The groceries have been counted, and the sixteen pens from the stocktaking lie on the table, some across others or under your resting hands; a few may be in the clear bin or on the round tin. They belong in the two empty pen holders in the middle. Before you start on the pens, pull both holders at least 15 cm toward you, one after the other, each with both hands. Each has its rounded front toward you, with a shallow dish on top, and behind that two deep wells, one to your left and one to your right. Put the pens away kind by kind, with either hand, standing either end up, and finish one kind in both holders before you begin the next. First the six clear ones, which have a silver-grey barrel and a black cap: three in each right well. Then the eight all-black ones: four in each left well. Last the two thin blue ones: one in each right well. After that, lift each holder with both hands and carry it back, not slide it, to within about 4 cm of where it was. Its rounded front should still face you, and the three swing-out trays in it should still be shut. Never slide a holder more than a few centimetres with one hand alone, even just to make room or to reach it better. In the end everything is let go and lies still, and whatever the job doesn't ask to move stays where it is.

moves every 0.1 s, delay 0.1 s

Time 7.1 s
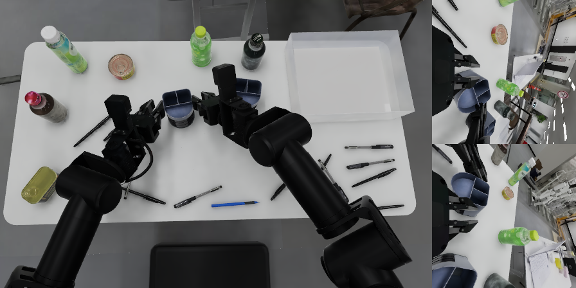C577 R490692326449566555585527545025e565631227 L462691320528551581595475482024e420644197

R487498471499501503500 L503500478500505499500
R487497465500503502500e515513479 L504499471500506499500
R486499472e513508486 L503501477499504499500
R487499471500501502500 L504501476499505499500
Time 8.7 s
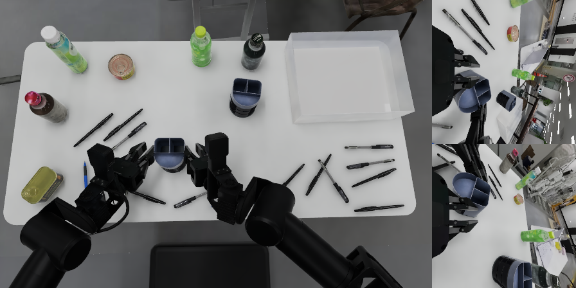C577 R487692290459566563591529529025e577645201 L459692290543552574590476465024e401639174

R507496497e513496501 L491498497
R510487494 L489489493
R509479489 L488481488
R506470482 L491472482
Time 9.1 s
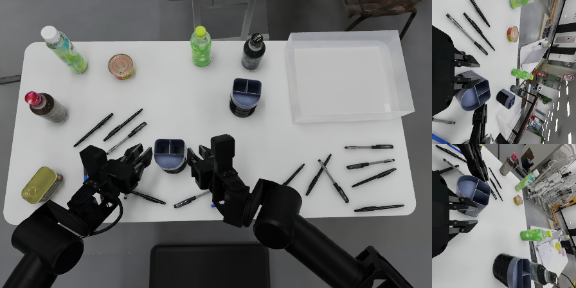C577 R489690288458565563591530530025e581644201 L457690289545551573589474464024e399637172

R504466478 L493468478
R502471482 L495474481
R502480488 L496483486e492491487
R502491494 L498493492e498497492
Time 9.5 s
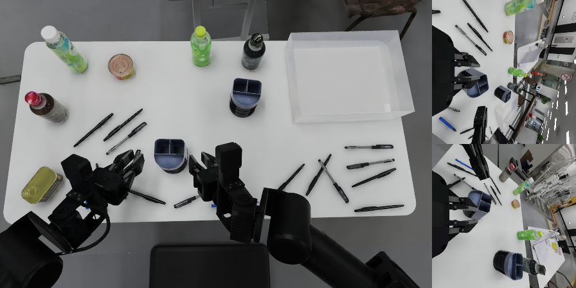C577 R491677281457565563590530530025e586643198 L454677281545551574589474464024e392631166

R500497498 L499497497
hold
hold
hold
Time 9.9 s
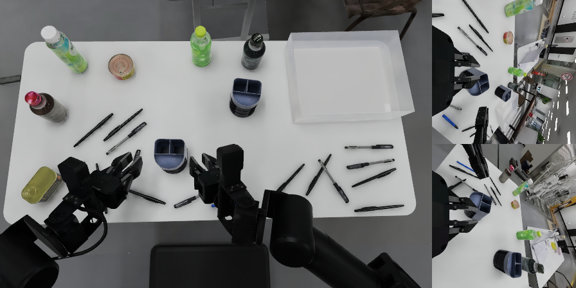C577 R491676280457565563590531530025e587642198 L453676280545551574590474464024e392630165

R505500503 L505501503
R510500507501500500500 L510501508
R520501514502501500500 L519501515500502500500
R526502519503502500500 L524500521
R530503521504502499500 L526499524501502500500
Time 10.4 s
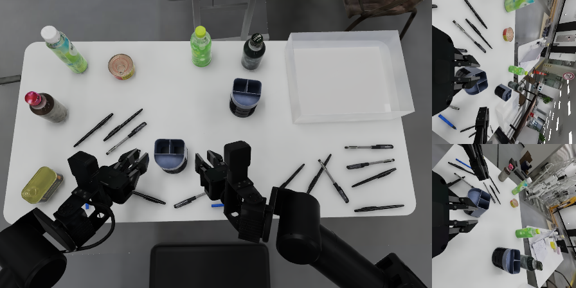C577 R496676283457564564590531530025e590641197 L458677284545552572589474463024e395633169

R529503520504502499500 L527499524501502500500
R529503520503502500500 L527500524501502500500
R529502520503502500500 L527499524501502499500
R529503521503502499500 L526500523501502499500
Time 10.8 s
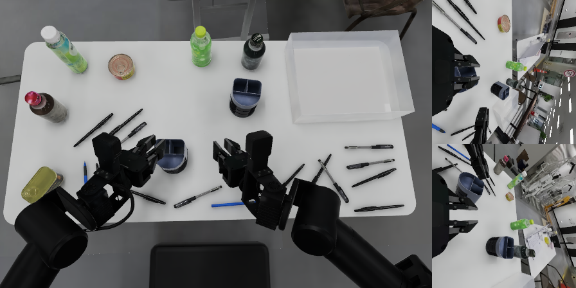C577 R506677290458561567591530530025e595639197 L467677292547552571588474461024e401638178

R528502521503502500500 L527500523501503500500
R529502521504502500500 L528501523
R530502521504502499500 L528500523500502500500
R530503520503502499500 L528501523500502500500
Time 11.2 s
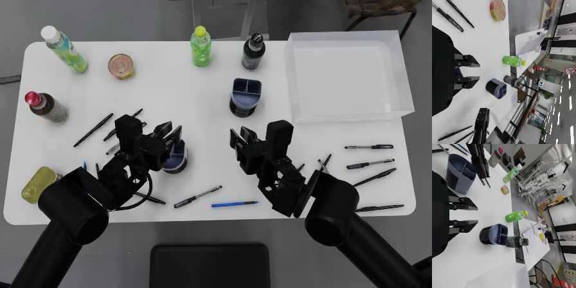C577 R518679300460557571592528529025e600636198 L479679302549552570587474458024e410642190

R531502522503502500500 L529501525501503500500
R521501515 L520500516
R521501515502501500500 L519499516
R524501518503501500500e502499501 L523502521
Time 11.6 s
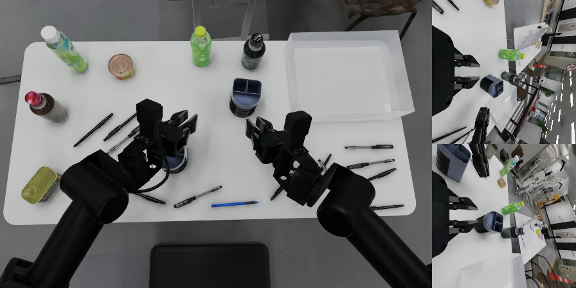C577 R528680306461555574592527528025e602634198 L488680310551551569586474455024e418643199

R531502521502502499500e502498501 L528501521500502499500
R518501512 L518499514
R514501510501501500500 L513499512
R513500511 L513501512
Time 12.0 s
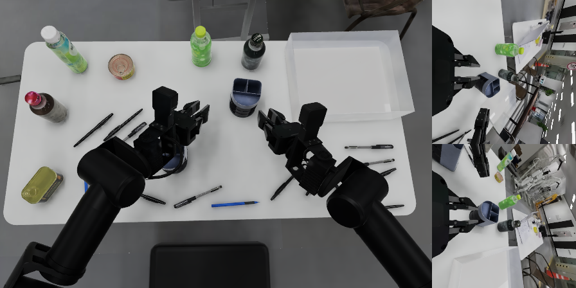C577 R536681312462554576593526527025e603633199 L495680316553551568585474454024e425642206

R515500511 L515500511
R512499509502501500500 L512500510
R510499508 L509499508
R508501506 L507500506501501500500e501494510
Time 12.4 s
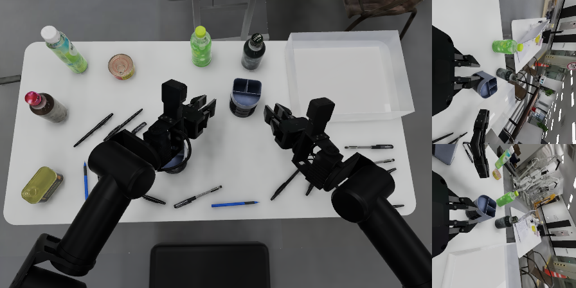C577 R540681316463552577593526527025e604632200 L500681320552551568585474454024e429641210

R507500505 L507500505e499493510
R507499506 L504501506
R507499506 L504500506
R507499505 L505500505
